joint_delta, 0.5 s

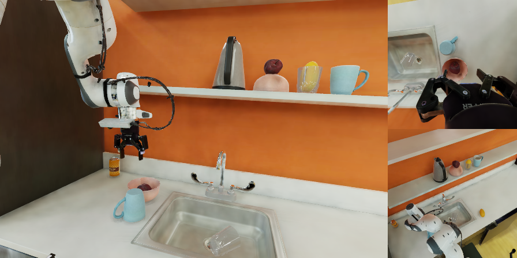R joints -4 17 15 -117 -12 131 19, 576 91 312, -2 -6 -100, 5 100 -6, 87. Camera -90 -349 576, 95 25 -16, 27 -96 5

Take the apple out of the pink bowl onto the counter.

R472633485578497572454500
